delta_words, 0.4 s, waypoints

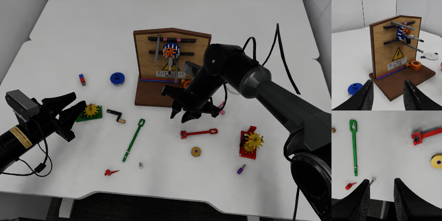R 35 546 301, -36 93 -5, 91 34 -25, 24. L -217 483 305, 62 17 76, 78 0 -63, 31. Camera 702, 0 87 50, 100 0 0

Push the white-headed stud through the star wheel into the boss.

R left 54 down 48 near 41 tipnear 31 cw 26 tipleft 6 open 1 L right 0 open 1
